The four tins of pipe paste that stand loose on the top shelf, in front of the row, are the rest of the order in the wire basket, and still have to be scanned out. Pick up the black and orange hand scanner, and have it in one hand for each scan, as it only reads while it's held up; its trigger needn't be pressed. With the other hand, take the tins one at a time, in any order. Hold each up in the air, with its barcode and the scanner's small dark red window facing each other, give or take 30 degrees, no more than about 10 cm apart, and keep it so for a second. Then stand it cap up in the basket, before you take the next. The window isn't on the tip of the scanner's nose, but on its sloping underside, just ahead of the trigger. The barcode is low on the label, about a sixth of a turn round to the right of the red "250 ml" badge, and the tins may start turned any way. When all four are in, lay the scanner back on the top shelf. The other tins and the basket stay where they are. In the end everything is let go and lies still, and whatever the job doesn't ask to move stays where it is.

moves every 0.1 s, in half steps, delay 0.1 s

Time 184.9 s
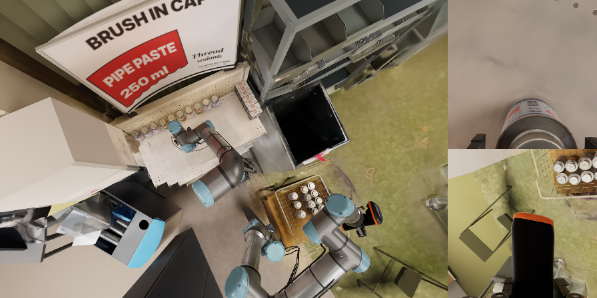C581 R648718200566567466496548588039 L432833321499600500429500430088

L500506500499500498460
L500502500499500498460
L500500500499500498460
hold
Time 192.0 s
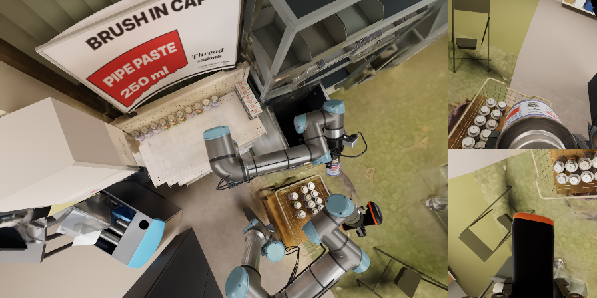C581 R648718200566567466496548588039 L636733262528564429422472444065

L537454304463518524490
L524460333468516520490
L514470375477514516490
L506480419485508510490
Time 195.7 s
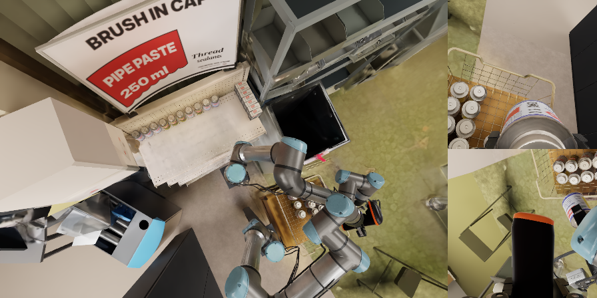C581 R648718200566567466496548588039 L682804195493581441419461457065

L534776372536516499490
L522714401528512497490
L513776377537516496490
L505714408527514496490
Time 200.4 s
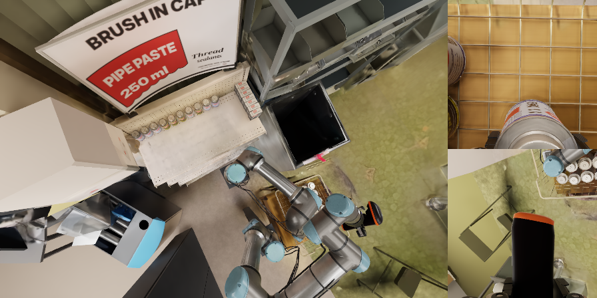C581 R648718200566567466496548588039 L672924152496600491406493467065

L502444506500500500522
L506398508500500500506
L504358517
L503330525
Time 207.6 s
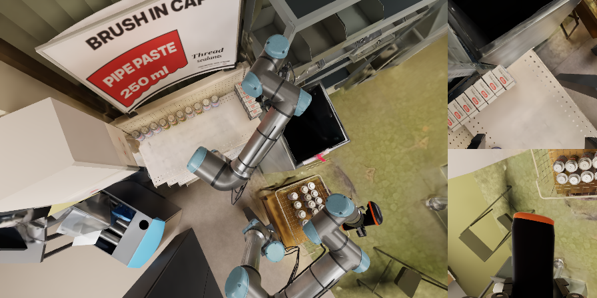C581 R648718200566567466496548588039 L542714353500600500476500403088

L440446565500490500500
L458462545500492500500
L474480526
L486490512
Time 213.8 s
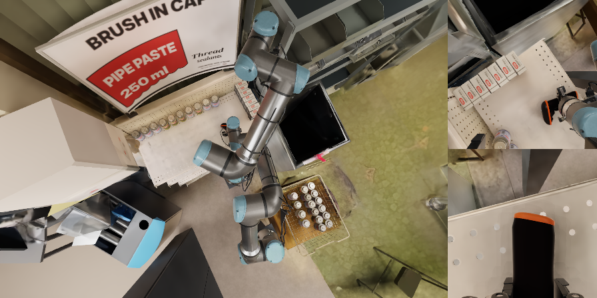C581 R514840329500600501402500481039 L533706363500600500482500402088

R503508498
R503508498
R502508499
R502510499
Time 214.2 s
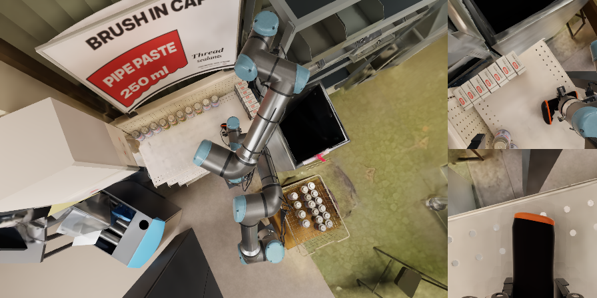C581 R514841329500600501402500481039 L533706363500600500482500402088

R502510499
R502510499
R503510498
R503510498
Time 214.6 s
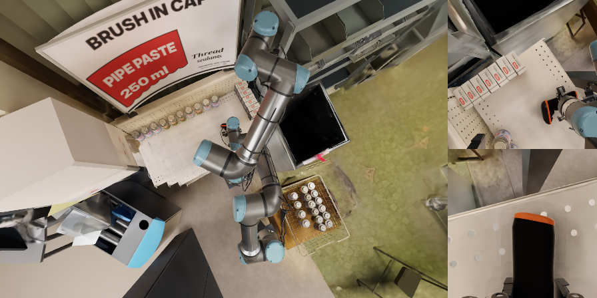C581 R514842329500600501402500481039 L533706363500600500482500402088

R503510498
R503510498
R503512498
R500500500
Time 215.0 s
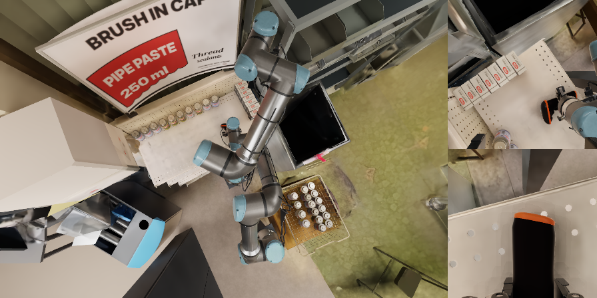C581 R514842329500600501402500481039 L533706363500600500482500402088

hold
R500498500
R500496497
hold
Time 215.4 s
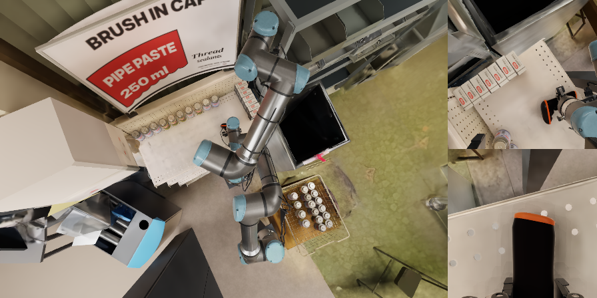C581 R514842329500600501402500481039 L533706363500600500482500402088

R502496499500500500540
R502496499500500500540
R502496499500500500540
R502496499500500500540
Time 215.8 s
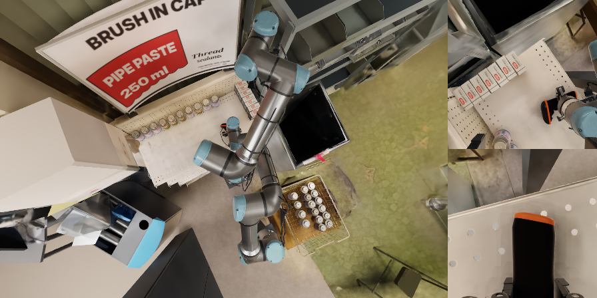C581 R514842329500600501402500481045 L533706363500600500482500402088

R502494499500500500540
R502492499500500500527
R502454499500500500513
R500416500500500500508
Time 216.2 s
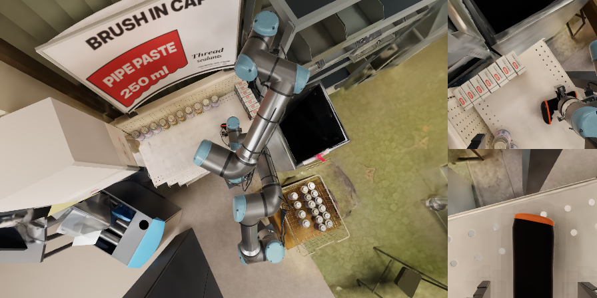C581 R514841329500600501402500481082 L533706363500600500482500402088

R506382498
R514358495
R530350486
R545350478
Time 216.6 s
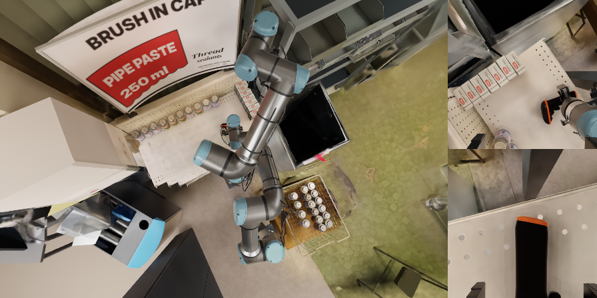C581 R515827328500600500402500481087 L533706363500600500482500402088

R561354469
R572358463
R558394471
R542430480
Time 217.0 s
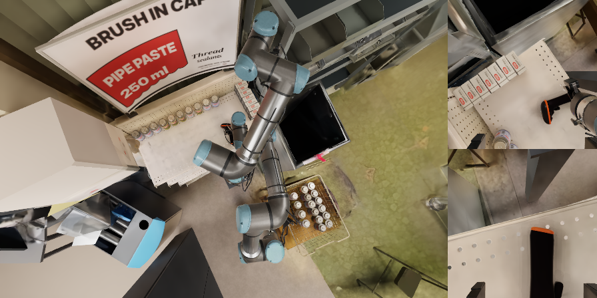C581 R521811325500600501402500481087 L533706363500600500482500402088

R525462487
R514482495
R506492498
R504498499
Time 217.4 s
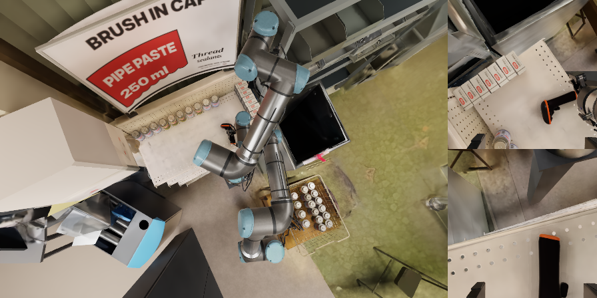C581 R525804323500600501402500481087 L533706363500600500482500402088

hold
hold
hold
hold
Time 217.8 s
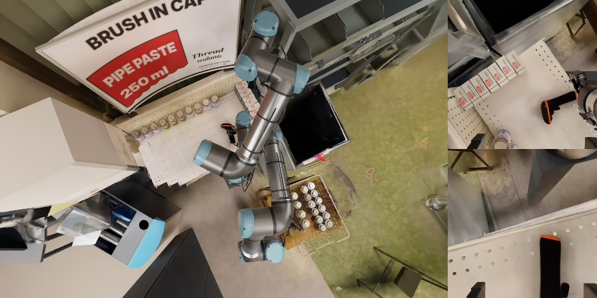C581 R525804323500600501402500481087 L533706363500600500482500402088

hold
hold
hold
hold
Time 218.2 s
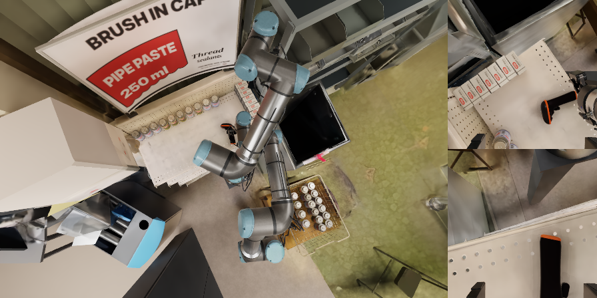C581 R525804323500600501402500481087 L533706363500600500482500402088

hold
hold
hold
hold
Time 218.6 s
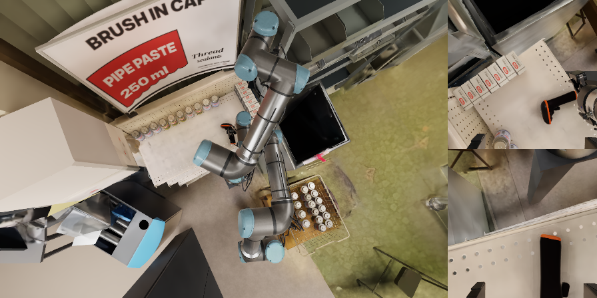C581 R525804323500600501402500481087 L533706363500600500482500402088

done
